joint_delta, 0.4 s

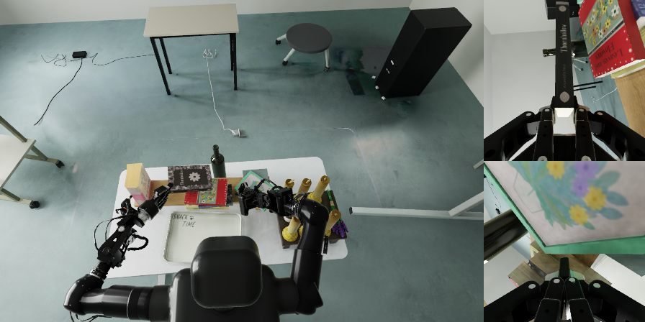R joints 97 -17 -38 77 -123 -2 2, 486 -54 169, 47 52 -71, -78 -12 -61, 0. L joints -13 54 -67 -103 26 -10 8, 465 243 309, 83 -52 -22, -13 19 -97, 25. Camera -82 -48 1383, 53 -2 -85, -4 -100 0

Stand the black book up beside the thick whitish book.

L264549536563560425710475
